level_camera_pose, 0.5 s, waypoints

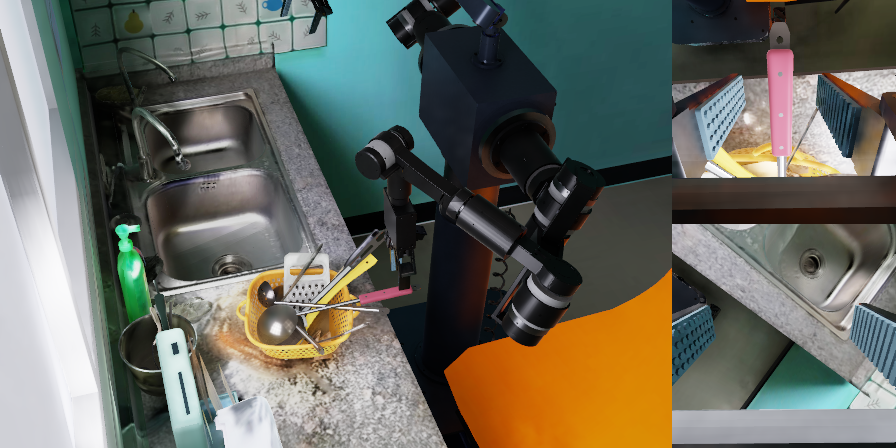R -100 1104 2055, -30 95 -9, -79 -19 58, 84. L 134 1284 1312, 5 100 1, 22 0 -98, 50. Camera 1439, 0 66 75, 100 0 0
R475776764470595491421481558084 L534821578505600501522500402050

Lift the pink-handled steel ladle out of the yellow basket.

L535831578507600501523499403043
